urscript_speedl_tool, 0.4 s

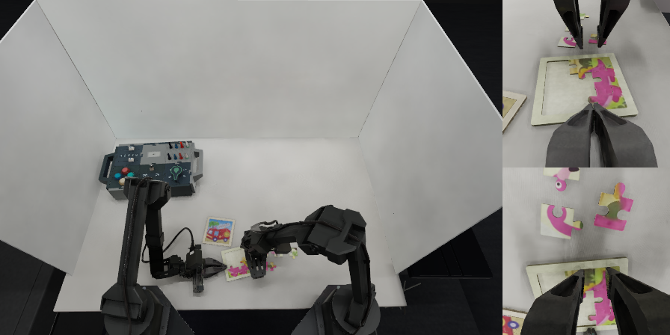R 23 985 284, 1 100 -1, 18 -1 -98, 18. L -80 1005 269, 92 36 14, 15 0 -99, 0. Camera 1018, 1 83 56, 100 -2 0

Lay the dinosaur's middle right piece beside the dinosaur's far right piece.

speedl(in_tool([-0.038, -0.014, 0.013, 0.00, 0.00, -0.07]), a=5) # right
rq_move(187) # right
speedl(in_tool([0.000, 0.000, 0.000, 0.00, 0.00, 0.00]), a=5) # left
rq_move(255) # left
